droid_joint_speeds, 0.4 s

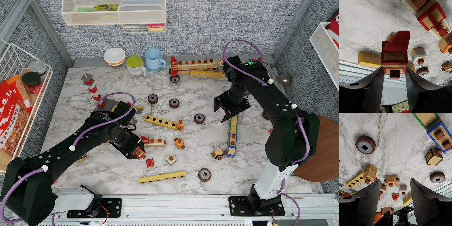R joints 14 104 95 -77 1 74, 324 -194 147, 7 0 -100, -87 -49 -6, 49. L joints -30 77 53 -56 8 -77, 186 137 94, 9 -21 -97, 71 -67 22, 32. Camera -117 3 859, 54 1 -84, -1 -100 -2

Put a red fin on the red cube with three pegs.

[0.00, 0.02, 0.02, -0.02, 0.00, 0.00, 0.42, 0.39, -0.03, -0.18, -0.22, 0.11, -0.18, 1.00]
